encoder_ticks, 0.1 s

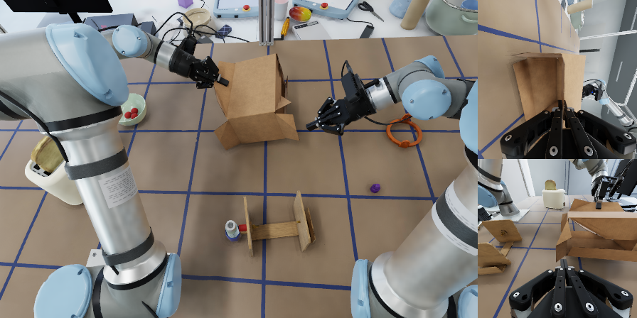R joints 77 -73 118 -110 -39 -119, 485 -136 116, -9 82 -57, 100 9 -3, 1. L joints -79 -128 -82 -101 33 42, 637 133 146, -19 -89 -41, -2 -42 91, 3. Camera 1 -2 775, 49 10 -87, 6 -100 -8
2926,1212,3391,799,1605,690,1,1148,591,1113,898,2424,2531,3

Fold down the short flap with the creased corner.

2917,1166,3472,715,1618,737,0,1148,591,1113,898,2424,2531,0
